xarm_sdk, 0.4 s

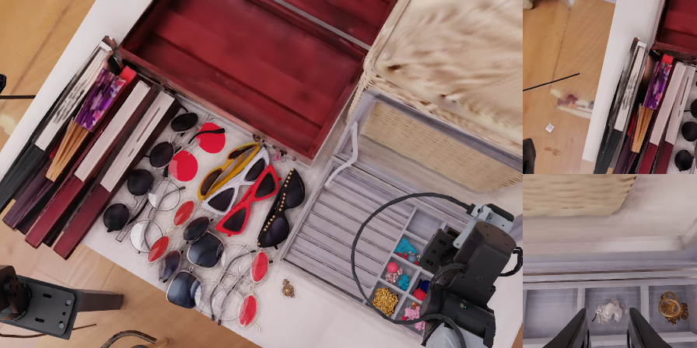R 342 -340 68, 57 -9 -82, -14 -99 1, 26. L 272 372 317, 51 5 -86, 10 -100 0, 98. Camera 139 -82 1093, 18 7 -98, 35 -94 0
right.set_servo_cartesian([342.1, -340.2, 67.9, 179.1, -35.3, -7.8])
right.set_gripper_position(224)
left.set_servo_cartesian([272.2, 371.8, 317.2, 179.8, -31.0, 5.6])
left.set_gripper_position(850)

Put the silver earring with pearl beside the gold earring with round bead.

right.set_servo_cartesian([353.2, -344.3, 58.4, 179.7, -35.2, -6.5])
right.set_gripper_position(230)
left.set_servo_cartesian([272.3, 371.7, 317.4, 179.8, -31.1, 5.6])
